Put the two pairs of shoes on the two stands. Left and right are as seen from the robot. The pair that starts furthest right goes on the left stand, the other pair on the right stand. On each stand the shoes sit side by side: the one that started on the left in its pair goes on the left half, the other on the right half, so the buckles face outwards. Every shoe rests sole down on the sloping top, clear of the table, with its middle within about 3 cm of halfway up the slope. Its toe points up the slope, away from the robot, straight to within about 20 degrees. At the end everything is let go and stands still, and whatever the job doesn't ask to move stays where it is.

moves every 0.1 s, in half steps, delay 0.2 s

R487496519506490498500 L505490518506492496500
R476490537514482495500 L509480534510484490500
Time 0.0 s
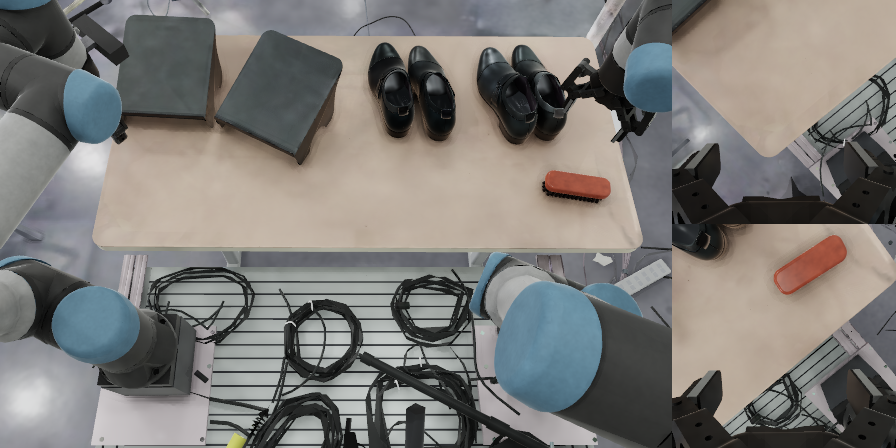C566 R611692381500600497574498433085 L403691381499600500575501434085

R451482572526462491500 L519462567519466479500
R436476593534452489500 L524450589525456473500
R421472612539440486500 L529440609533446469500
R419470616541440486500 L529436613533444467500
R419470612539440486500 L529438609533444467500
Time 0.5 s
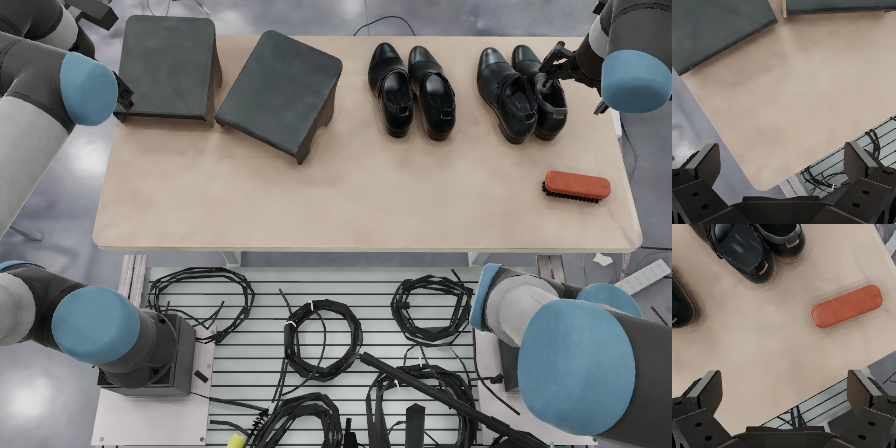C566 R600687398505598519590503457085 L407682397512598518589497455085

R423474607537442486500 L527440605531448469500
R439482581528456491500 L521456577523462477500
R457488560520468493500 L515470557515472483500
R479498525508484498500 L505488526506486492500
R490502510504492498500 L503496512502494498500
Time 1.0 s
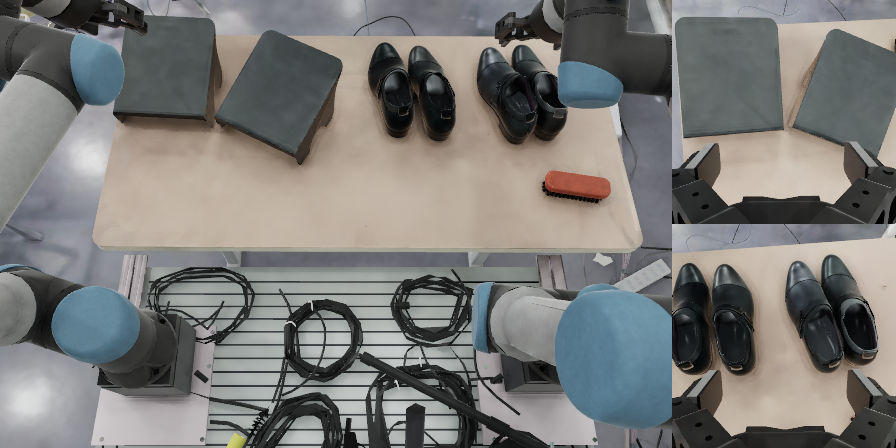C566 R585681419501589546600501496085 L413670417521587544598483487085

R498504498
R498504498
R500504498
R500504498
R500504498
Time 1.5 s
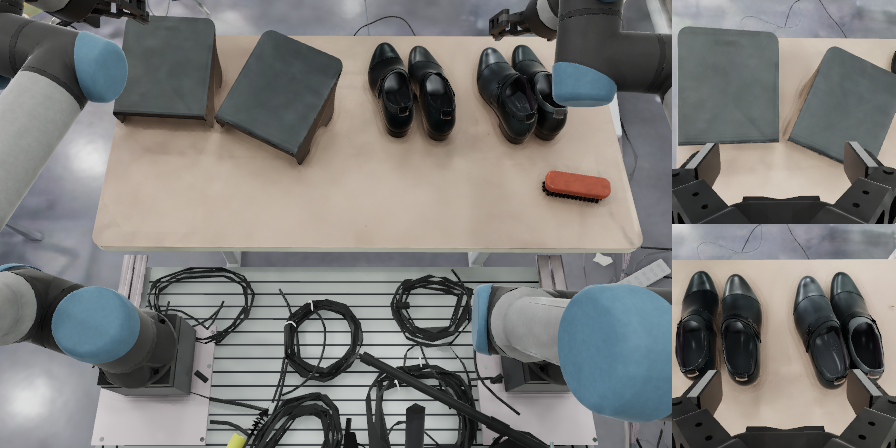C566 R584681421500588547600500500085 L413670419521586545598482489085

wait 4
R492518506494500498495
R487536513488500495495
R471570527477498489483
R463590534471498485487
R456608542465498484476
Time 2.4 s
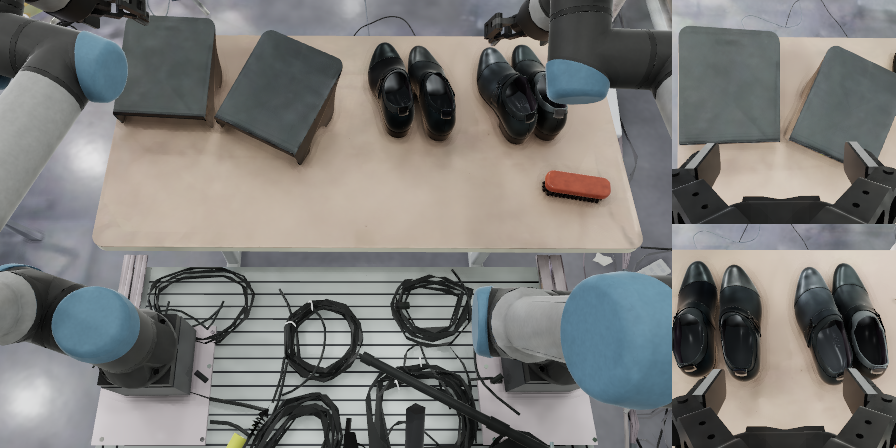C566 R582687423503591541600497500078 L413670419521587545598482489085

R454612544463498484486
R452616548463498484476
R452618548463498484487
R458612546469498485481
R462606544473498487491
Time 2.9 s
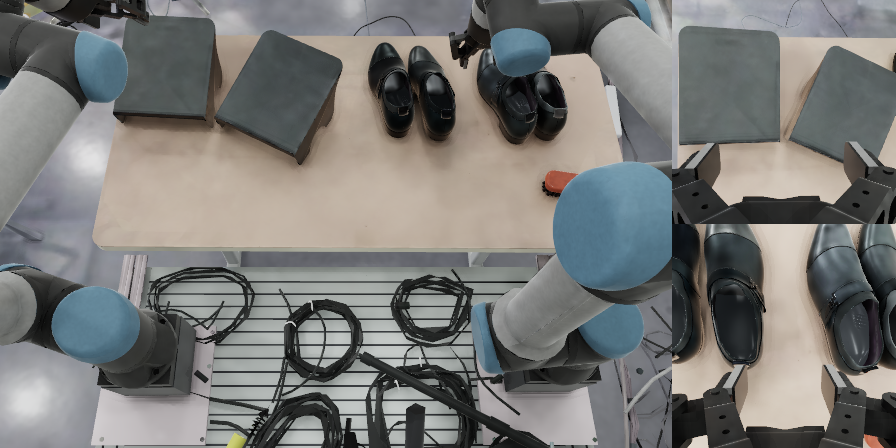C566 R571713432515598514599485504041 L413670419521587545598482489085

R475580533484498493492
R485560527492500496500
R495528514
R496512510
R498498504
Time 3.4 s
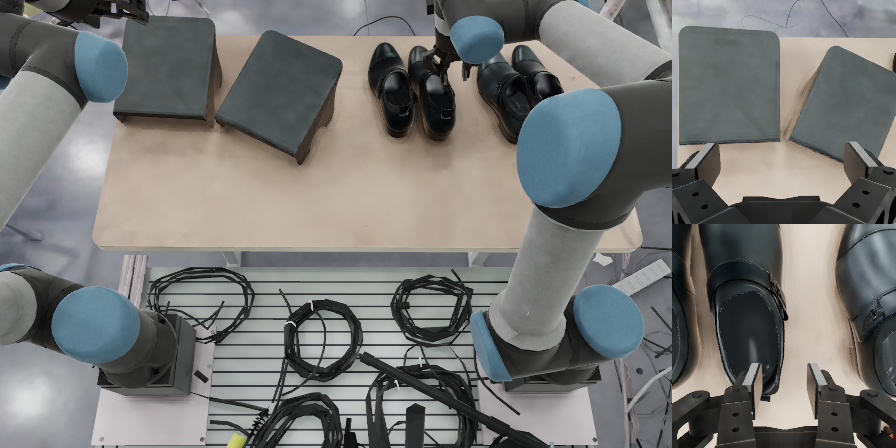C566 R566731439520598501598480508032 L413670419521587545598482489085

R500498504
hold
hold
R504522502
R508544504
R516580505
